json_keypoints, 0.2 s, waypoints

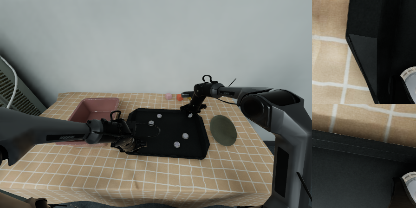R 458 -200 19, 20 1 -98, 11 -99 1, 29. L 249 123 19, 24 1 -97, 3 -100 0, 29. Camera -2 13 534, 73 -1 -68, -1 -100 0
{"right": {"points": [434.2, -201.1, 136.9, 455.7, -175.6, 19.1, 461.0, -224.4, 19.7]}, "left": {"points": [219.6, 121.4, 135.6, 249.7, 97.9, 19.2, 248.1, 147.3, 19.3]}}

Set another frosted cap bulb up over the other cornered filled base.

{"right": {"points": [437.7, -199.8, 135.4, 451.7, -177.2, 16.3, 456.5, -220.5, 16.6]}, "left": {"points": [213.4, 122.1, 131.8, 251.5, 100.8, 17.9, 250.5, 144.7, 17.8]}}
